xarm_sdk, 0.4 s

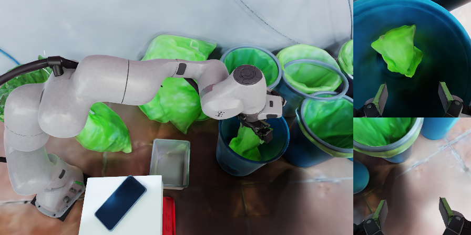R 346 -532 381, 46 0 -89, -2 -100 0, 88. L 422 -176 282, 12 -29 -95, -48 -85 20, 87. Camera -33 -78 1065, 44 21 -87, 42 -91 0
right.set_servo_cartesian([345.8, -532.4, 381.3, -179.8, -27.1, -1.1])
right.set_gripper_position(850)
left.set_servo_cartesian([422.4, -176.3, 282.1, 168.0, -14.0, -26.6])
left.set_gripper_position(845)

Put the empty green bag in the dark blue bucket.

left.set_servo_cartesian([403.1, -157.3, 389.4, 166.3, -11.8, -27.0])
left.set_gripper_position(850)
